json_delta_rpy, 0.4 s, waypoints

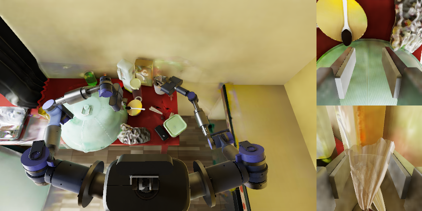R 744 -57 157, 65 71 -27, 74 -67 0, 38. L 470 199 213, -2 -14 -99, -100 4 1, 30. Camera -92 -32 1332, 46 -1 -89, 0 -100 1

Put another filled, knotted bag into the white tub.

{"right": {"position": {"x": 0.0, "y": -0.2, "z": -0.7}, "rotation": {"roll": -0.1, "pitch": 0.0, "yaw": 0.0}, "grip": 0.67}, "left": {"position": {"x": 0.0, "y": 0.0, "z": -0.1}}}
